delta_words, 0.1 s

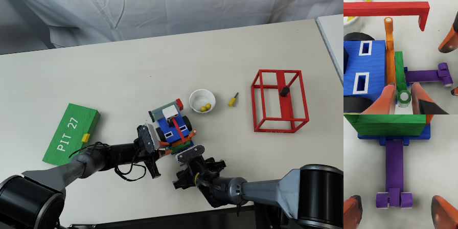R 41 836 162, -16 90 40, 92 -1 40, 63. L -45 788 215, 76 59 26, 34 -2 -94, 12. Camera 867, -3 92 39, 100 4 0

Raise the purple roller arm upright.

R left 4 down 9 away 3 ccw 1 open 1 L right 1 down 1 near 4 cw 1 close 5
